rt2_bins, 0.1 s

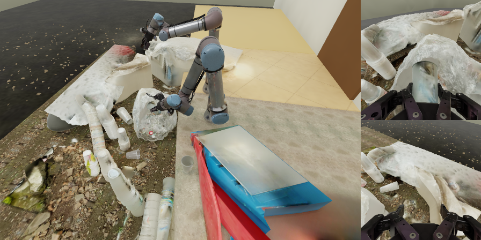R 631 -315 494, 54 15 -83, 38 -92 8, 87. L 447 218 268, 53 -48 -69, -72 -69 -8, 61. Camera 192 1258 1171, 5 -72 -69, -100 -6 0

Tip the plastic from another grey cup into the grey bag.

0 128 128 128 128 128 128 0 124 132 120 130 132 125 197
